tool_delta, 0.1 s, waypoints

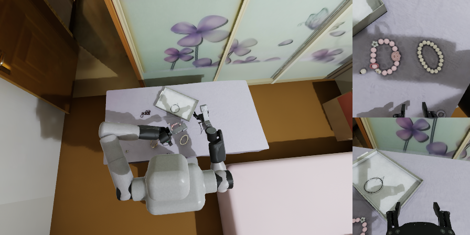R 164 1153 434, -16 60 78, 97 -3 23, 70. L -67 1234 234, 2 100 4, 54 2 -84, 37. Camera 1285, -1 95 32, 100 1 0

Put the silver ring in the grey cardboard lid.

R500500500500500500501 L488516503500501498501
